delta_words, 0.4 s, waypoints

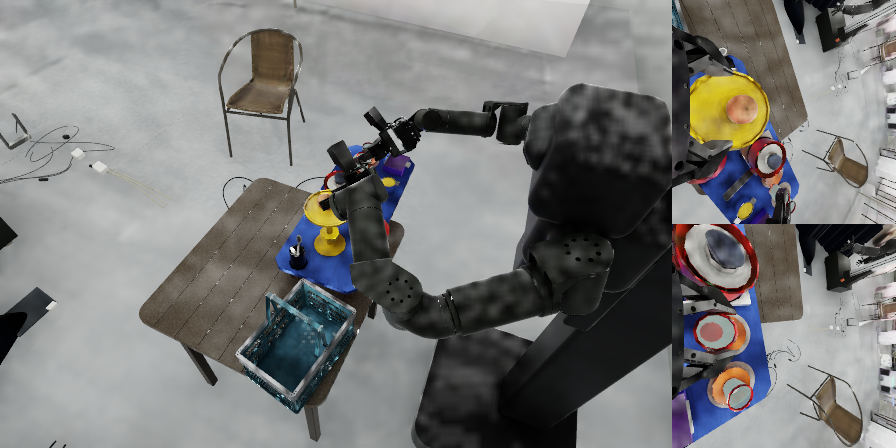R 89 936 1139, -61 70 38, 55 3 83, 48. L -9 818 811, -42 74 52, 78 0 63, 82. Camera 1192, 0 75 66, 100 0 0

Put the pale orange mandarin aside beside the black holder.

R left 5 down 2 away 4 tipaway 1 tipright 2 close 45 L right 0 open 1
